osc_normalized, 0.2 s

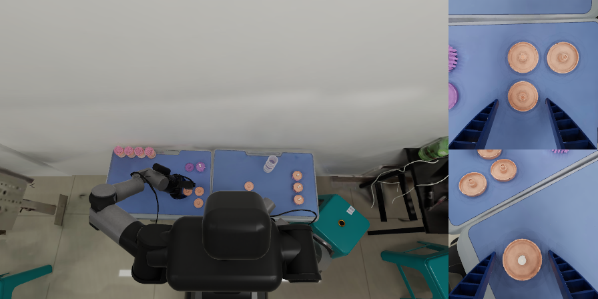R 226 -22 32, 31 52 -79, 85 -52 -1, 72. L 290 217 49, 0 -37 -93, -100 0 0, 65. Camera 19 -4 1364, 36 0 -93, -1 -100 -1

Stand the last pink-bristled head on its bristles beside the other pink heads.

[0.003, 0.004, -0.005, 0.003, -0.010, -0.005, 0.41, 0.000, 0.000, 0.000, 0.000, 0.000, 0.000, -0.28]
